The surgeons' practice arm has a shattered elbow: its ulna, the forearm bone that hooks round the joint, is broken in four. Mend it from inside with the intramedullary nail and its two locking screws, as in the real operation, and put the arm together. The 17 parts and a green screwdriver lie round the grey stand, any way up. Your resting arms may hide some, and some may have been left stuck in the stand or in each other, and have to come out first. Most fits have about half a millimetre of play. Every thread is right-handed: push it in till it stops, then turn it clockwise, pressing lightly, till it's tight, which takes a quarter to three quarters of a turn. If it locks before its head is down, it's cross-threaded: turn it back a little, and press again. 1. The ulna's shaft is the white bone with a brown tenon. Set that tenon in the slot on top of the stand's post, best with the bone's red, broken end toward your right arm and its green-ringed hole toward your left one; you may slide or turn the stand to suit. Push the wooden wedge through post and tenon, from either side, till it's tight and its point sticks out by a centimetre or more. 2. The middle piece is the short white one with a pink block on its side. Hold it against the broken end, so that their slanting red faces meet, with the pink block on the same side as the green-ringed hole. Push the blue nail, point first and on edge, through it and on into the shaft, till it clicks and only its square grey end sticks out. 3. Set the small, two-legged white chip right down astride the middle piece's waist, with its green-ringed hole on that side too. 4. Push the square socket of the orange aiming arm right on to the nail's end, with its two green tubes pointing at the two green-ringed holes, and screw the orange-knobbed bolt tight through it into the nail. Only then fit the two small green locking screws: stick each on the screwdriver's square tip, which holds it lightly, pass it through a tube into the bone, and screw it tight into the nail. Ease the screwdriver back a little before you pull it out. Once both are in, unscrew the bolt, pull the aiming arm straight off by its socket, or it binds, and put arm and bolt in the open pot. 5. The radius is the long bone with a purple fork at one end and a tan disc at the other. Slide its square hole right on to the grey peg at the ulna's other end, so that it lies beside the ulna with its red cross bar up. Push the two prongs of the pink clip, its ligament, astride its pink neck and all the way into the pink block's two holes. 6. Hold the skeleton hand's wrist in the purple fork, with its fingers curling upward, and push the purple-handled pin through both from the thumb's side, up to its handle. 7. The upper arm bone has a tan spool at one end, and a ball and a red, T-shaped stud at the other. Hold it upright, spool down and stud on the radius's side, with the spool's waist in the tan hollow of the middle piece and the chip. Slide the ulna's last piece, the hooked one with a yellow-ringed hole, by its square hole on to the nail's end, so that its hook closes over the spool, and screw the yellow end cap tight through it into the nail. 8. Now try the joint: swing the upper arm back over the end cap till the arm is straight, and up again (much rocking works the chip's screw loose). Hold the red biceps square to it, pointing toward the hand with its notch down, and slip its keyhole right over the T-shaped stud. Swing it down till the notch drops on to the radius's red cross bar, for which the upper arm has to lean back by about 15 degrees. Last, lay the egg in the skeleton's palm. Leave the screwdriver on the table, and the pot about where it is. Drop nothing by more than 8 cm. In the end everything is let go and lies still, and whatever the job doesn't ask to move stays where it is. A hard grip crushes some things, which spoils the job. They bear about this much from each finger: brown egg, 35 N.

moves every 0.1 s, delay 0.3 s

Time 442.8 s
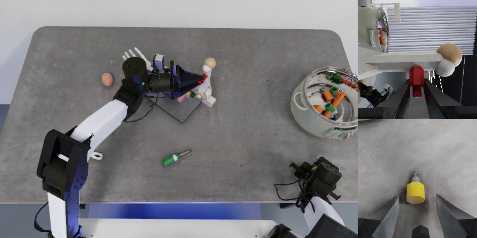C564 R624729307549573548573496432042 L521663358600499508500400499016

R503499504501500499460
R502498503501500499471
R501498503501500499480
R501498502501500500480
R501498502501500499480
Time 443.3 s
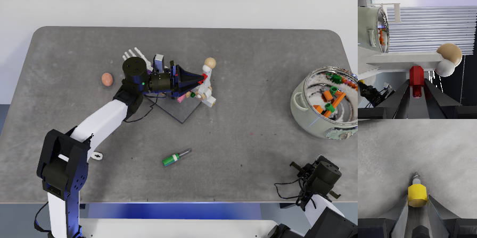C564 R624730308549573548573496432020 L521663358600499508500400499016

hold
hold
hold
hold
hold
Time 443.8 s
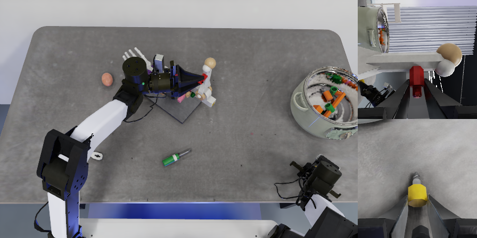C564 R624730308549572549573496432020 L521663358600499508500400499016

hold
R500496500
R500492501
R495486508499495499490
R491482513499490498490
R480481525499481495490
R471482536500473492490
R463483543501468490490
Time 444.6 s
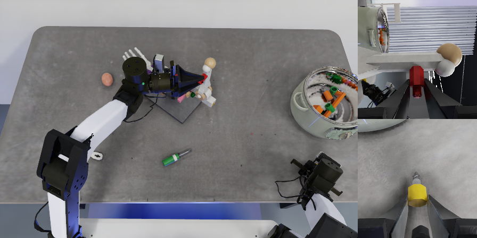C564 R624726310549571551575495434020 L521663358600499508500400499016

R459482544502466488490
R455482542503465487490
R452481540504466486490
R449481536506467486490
R447480533507467486490
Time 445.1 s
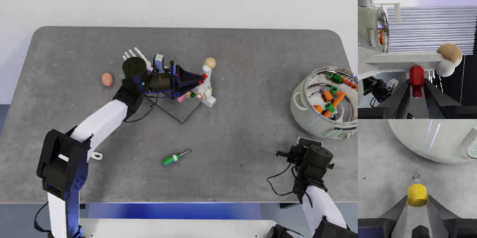C564 R609718328532565569595483472020 L521663358600499508500400499016

R444480528508468486490
R442480525509468486490
R441480521510469487490
R440480517510469487490
R439479512512470487490
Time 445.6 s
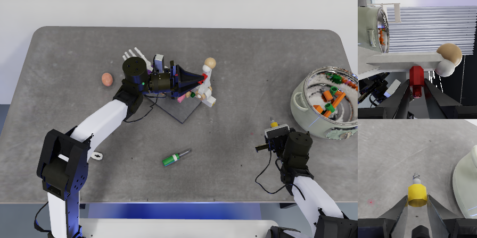C564 R585710343504553584590462519020 L521663358600499508500400499016

R438479508513471487490
R441480504513473488490
R444481501513475489490
R458486499510481492490
R470489498507486495490
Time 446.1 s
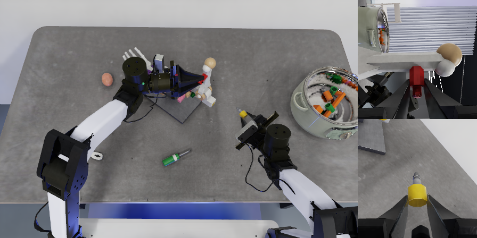C564 R557701350473541587563439548020 L521663358600499508500400499016

R485494499504493497490
R493497499502496499490
hold
hold
hold
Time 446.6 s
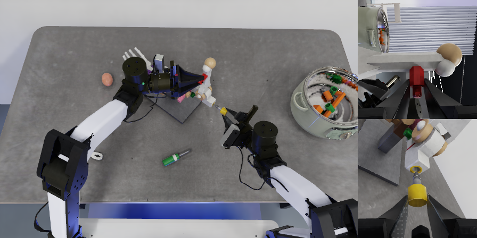C564 R542696350458534584545428552020 L521663358600499508500400499016

hold
hold
hold
hold
R499501502
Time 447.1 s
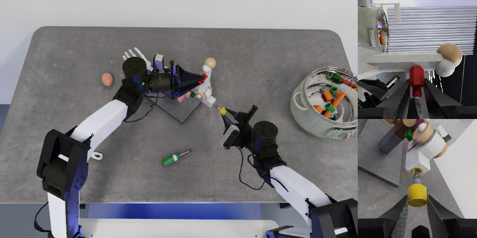C564 R542696350457534584544427552020 L521663358600499508500400499016

R499502503
R497502505
R495500507501501500490
R493500507
R493499506
